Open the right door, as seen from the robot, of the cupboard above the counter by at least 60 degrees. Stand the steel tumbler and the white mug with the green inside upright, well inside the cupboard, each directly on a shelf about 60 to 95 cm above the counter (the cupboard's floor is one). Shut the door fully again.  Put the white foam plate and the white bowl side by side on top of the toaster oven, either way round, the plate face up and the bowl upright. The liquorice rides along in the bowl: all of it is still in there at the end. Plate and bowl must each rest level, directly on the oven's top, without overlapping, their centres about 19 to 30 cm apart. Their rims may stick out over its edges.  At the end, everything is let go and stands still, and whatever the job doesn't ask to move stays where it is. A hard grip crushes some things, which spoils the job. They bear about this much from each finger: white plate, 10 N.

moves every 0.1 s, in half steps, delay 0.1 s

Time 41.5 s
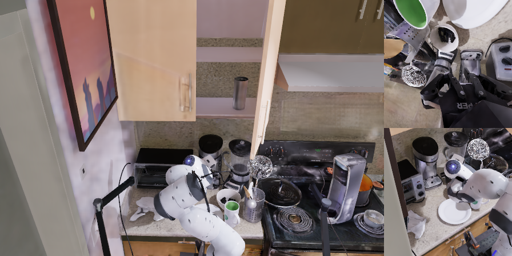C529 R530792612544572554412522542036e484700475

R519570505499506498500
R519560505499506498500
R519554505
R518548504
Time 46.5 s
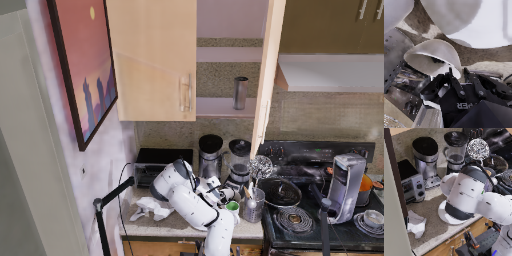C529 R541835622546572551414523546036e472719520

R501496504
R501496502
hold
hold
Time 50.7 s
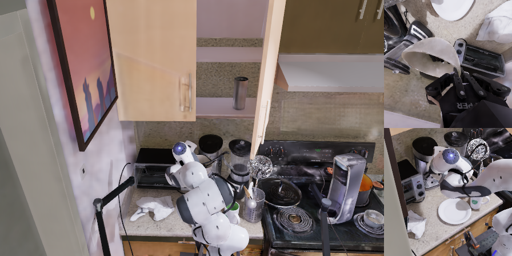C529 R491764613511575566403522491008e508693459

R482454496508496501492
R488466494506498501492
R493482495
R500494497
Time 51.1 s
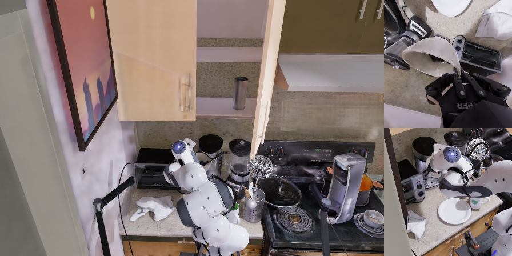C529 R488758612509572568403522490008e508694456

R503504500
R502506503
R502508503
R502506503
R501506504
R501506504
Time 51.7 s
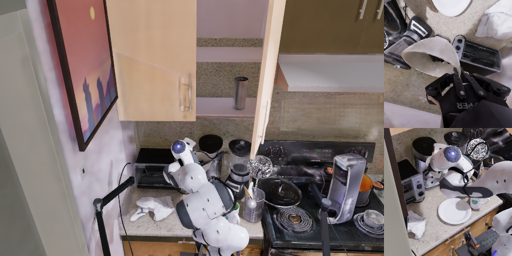C529 R489758612510572568403522490008e508694456

R500504503
hold
hold
hold
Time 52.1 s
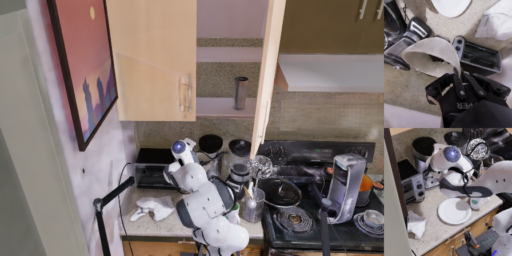C529 R489759612510573568403522490008e508694457

hold
R471502512502490499492
R442504520502482499492
R414508529503476500492
R420508527501478502492
R412510531500476503492
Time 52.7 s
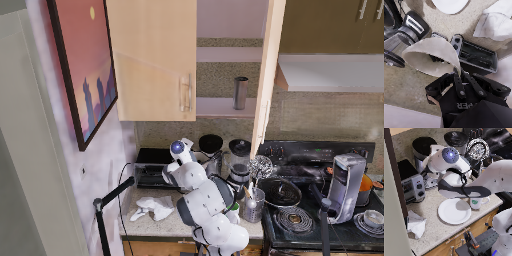C529 R481760614505572569404523482008e508693460

R408510532500474503492
R398510535501472502492
R414508529500476500492
R412508531500476500492
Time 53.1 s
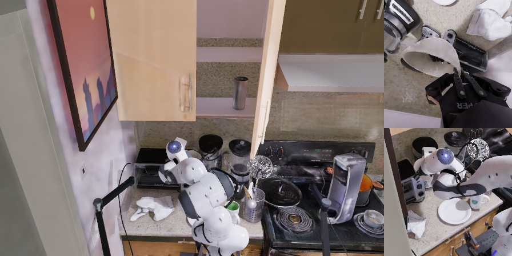C529 R470762617496573569407522471008e510690467

R409508533500474500492
R399508536503470500492
R415506531503476500492
R415508534501474502492
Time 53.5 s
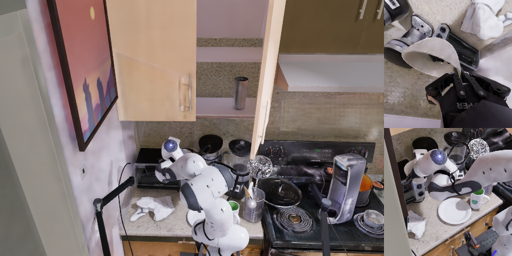C529 R458763620488573567411522460008e511689476

R412508536503474500492
R401508539503470500492
R415506534501476502492
R413506535501476502492
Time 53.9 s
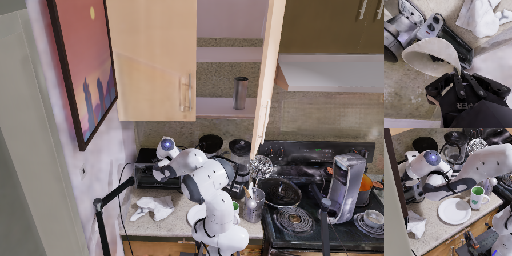C529 R447765624480573565417523450008e513688486

R407504537501474502492
R397504540502472503492
R412502534501478507492
R410504538499480508492
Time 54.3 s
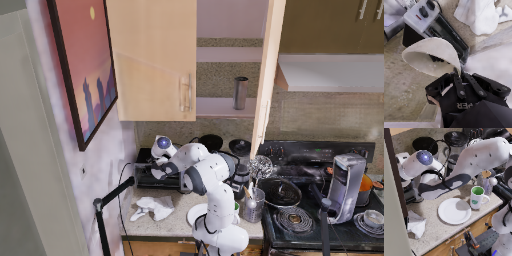C529 R437766629474573563424525439008e516688498

R407506543499480508492
R396508546499478506492
R409508536498482507492
R409512543495484507492
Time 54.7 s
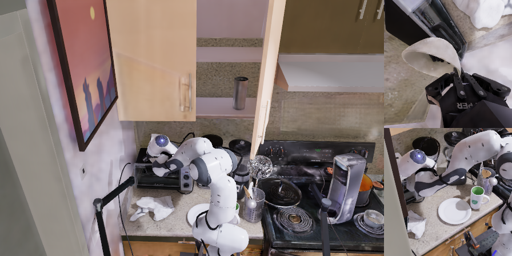C529 R427767635466572560431525432008e520692513

R410514550497486505492
R404514560497484502492
R417512547498488501492
R424514559498490501492
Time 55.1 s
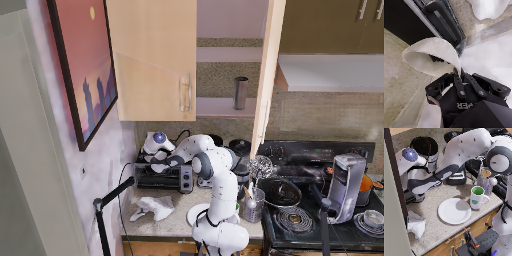C529 R418769642461573557435522427008e521698526

R432516569500492500492
R433516580500492500492
R439514565502494499492
R442518568
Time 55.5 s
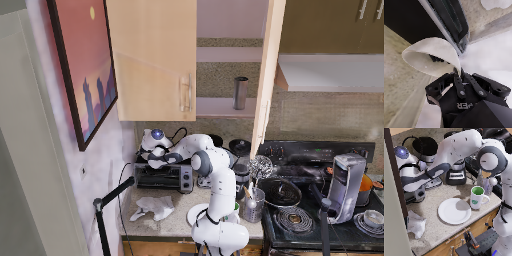C529 R413771653459573555437522425008e520705537

R444520564
R445520563
R448518556
R452516543
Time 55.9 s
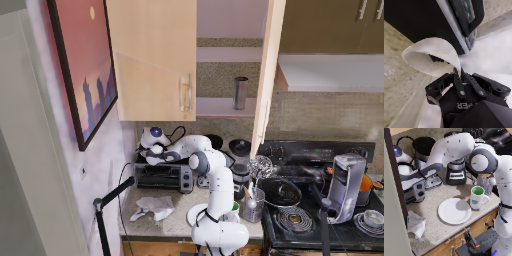C529 R410774662459573555437521425008e517713545

R457520526
R460522514
R464524503
R466522499
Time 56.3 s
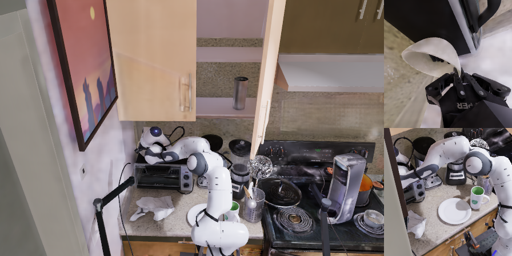C529 R409777667459573555437521425008e515718549

R466520496
R466516496
R467516493
R467516493
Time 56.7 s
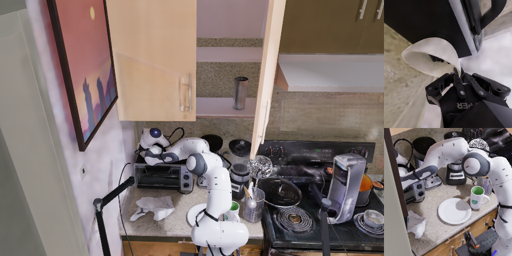C529 R409780668459573554438521425008e514720550

R467510490
R467506490
R467506488
R467506488
R467506488504496502528
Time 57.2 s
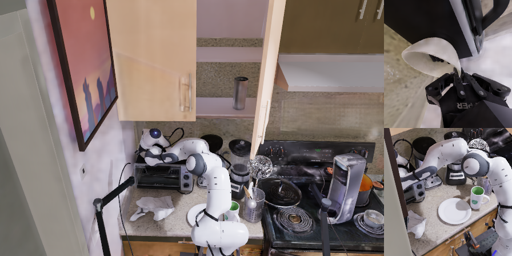C529 R409781668460573555438522425008e514720550

R467506488504496502528
R470506488501498502527
R481516489497500502519
R491522492496502501511
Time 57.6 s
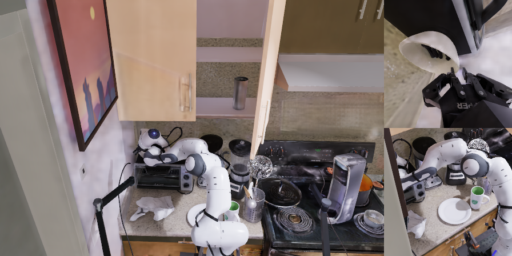C529 R405779667458572556440524424033e513720550

R498518497
R502514499
R502508499
hold
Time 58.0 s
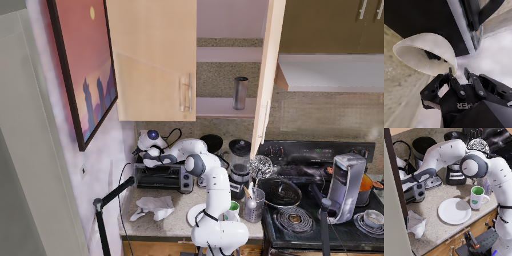C529 R404782667458572555439523424037e512721550

hold
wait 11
R530464477500502500500
R558430457498504501500
R577426437497510502500
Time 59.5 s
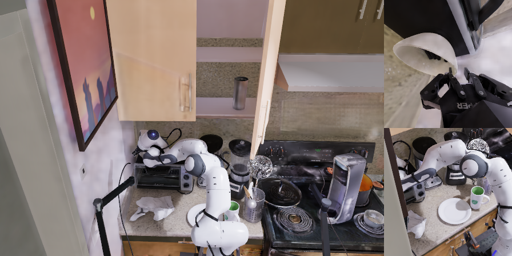C529 R405778667458571556438522425037e514718548

R594440419497518502500
R598466408494522502500
R579488415494518502500
R579498415492520503540
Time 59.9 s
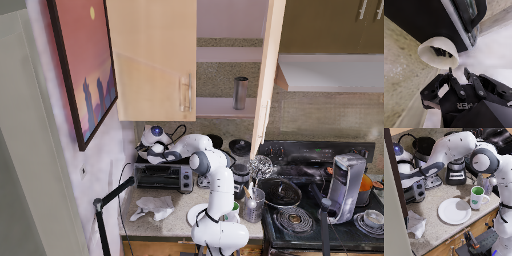C529 R415768659461571559432521430037e519708539

R582500413494524505540
R588498411495528507540
R578500421497526505535
R582496420497528505527
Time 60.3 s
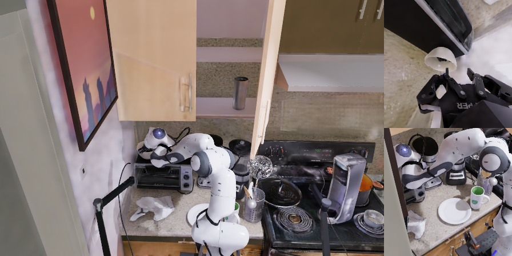C529 R423766650466571561424517438063e520699528

R587494419495530507519
R593492414496532508511
R583494427498526507500
R586494425499528506500
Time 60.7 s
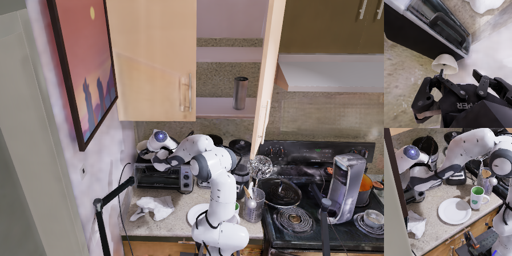C529 R431764641471571564416513448082e519692514

R588496421499530506500
R593494417498532507500
R581496429499528506500
R587494429501530504500
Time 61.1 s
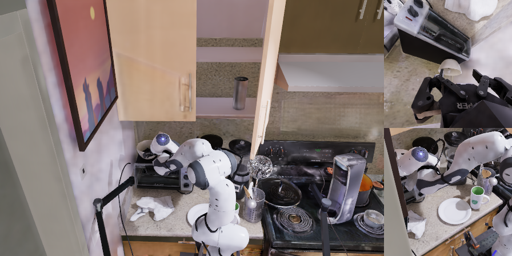C529 R440763632478572566409509459082e517688499

R590494430501532504500
R596494425502536506500
R576498438501528504500
R580500437501532502500
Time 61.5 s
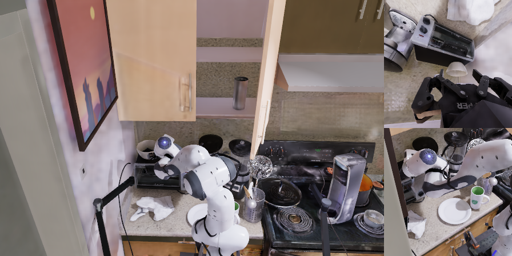C529 R450761624485571569404506473082e514688484

R586502435500536503500
R587504436500538503500
R595506433500542503500
R599506432500546503500
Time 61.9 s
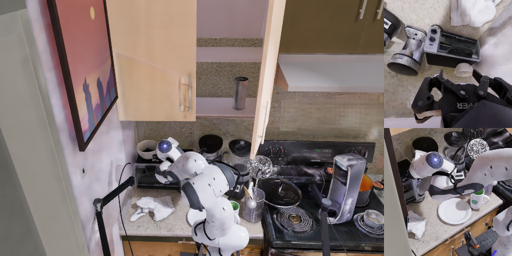C529 R459760617495571570401504489082e511689471

R588508441501540502500
R591510444501544502500
R595514443501550502500
R579514455502540499500
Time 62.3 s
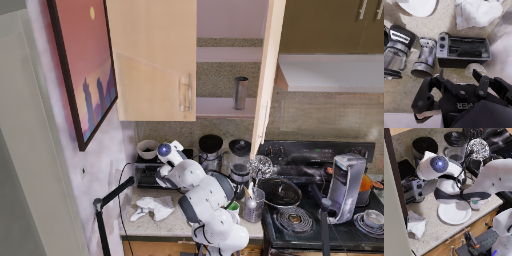C529 R470760610508571570400502509082e508693460

R583514457503544498500
R592518458503548498500
R600522459503556498500
R603522460503558498500
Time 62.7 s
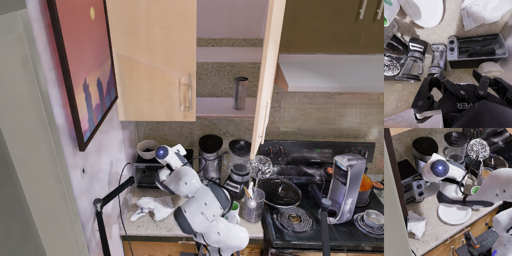C529 R480761604523571567405502531082e504698451

R602522461503560498500e439544464
R598522463505560496500
R595524466505560496500
R592526471503560495500
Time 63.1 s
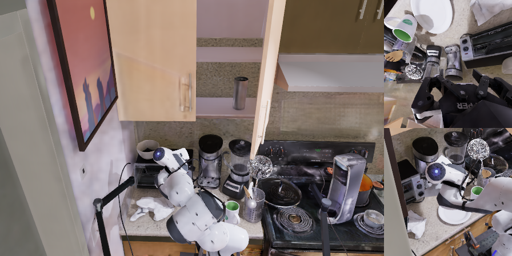C529 R493763599542569559418502557082e497702447

R590526475503560495500
R587524478502560496500
R581522480502560496500
R578522479500558497500
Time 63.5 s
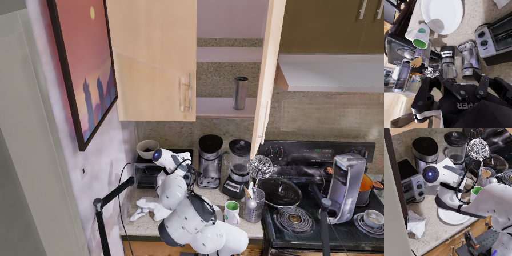C529 R506766594559567545438502579082e489706449

R576526481500558497500
R574528480500558497500
R572534479500560497500
R570538478500560497500
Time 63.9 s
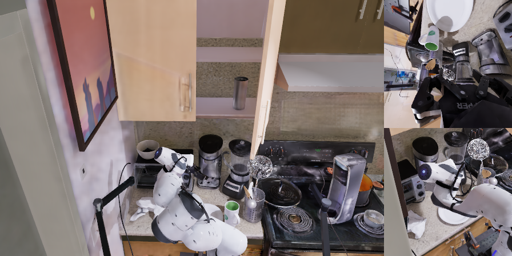C529 R517769591572564527463501593082e481708455

R568546477500560497500
R568554477499558498500
R564564475499558498500
R563572473499558498500
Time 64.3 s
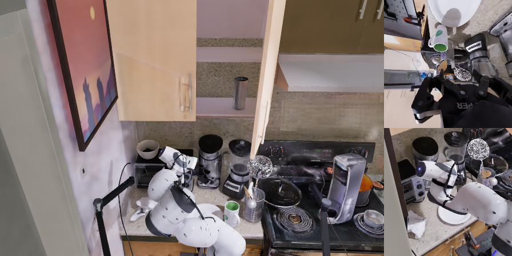C529 R529775587579561507492500600082e474709465

R540558484498542501500
R533566484497540502500
R528570481497540502500
R525572480497538502500
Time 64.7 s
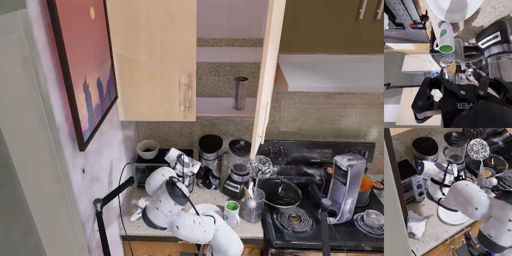C529 R536783583581558490513499599082e469711475

R520572484497534502500
R516568488495528504500
R509560488497524505500
R504554492497520505500
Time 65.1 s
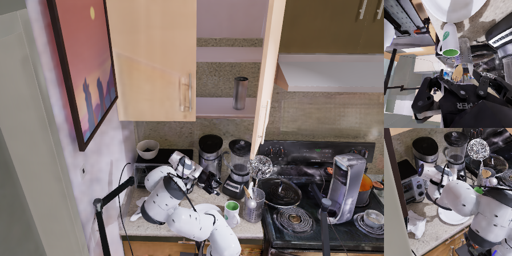C529 R540791581580556479526498596082e467713483

R501546492497518505500
R499540493497514505500
R501536494497514505500
R501534494497514505500
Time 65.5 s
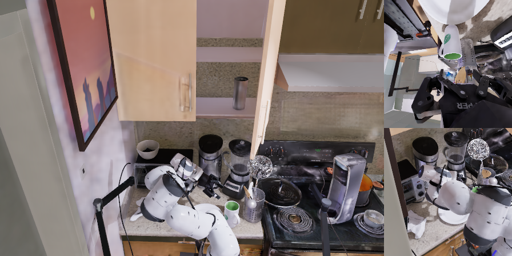C529 R541796580579556475531498595082e466714487

R501534494497514505500
R501534494497512505500
R500528497497510505500
R499522498497508505500
